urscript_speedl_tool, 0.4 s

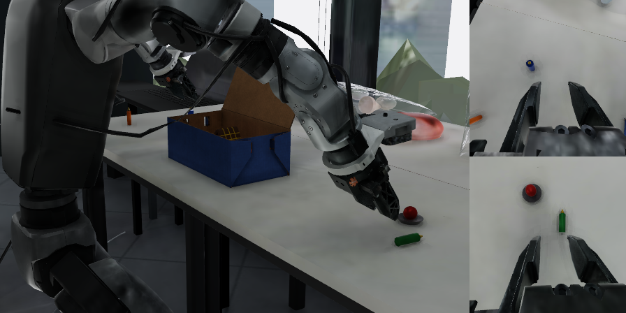R 189 276 733, 50 81 32, 49 4 -87, 35. L -107 247 1374, 46 77 44, 73 -5 -68, 37. Camera 326, 0 27 96, 100 0 0

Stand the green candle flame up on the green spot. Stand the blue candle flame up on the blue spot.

speedl(in_tool([0.000, -0.001, 0.000, 0.00, 0.00, 0.00]), a=5) # right
rq_move(155) # right
speedl(in_tool([0.008, -0.032, 0.028, 0.25, -0.03, -0.23]), a=5) # left
rq_move(147) # left
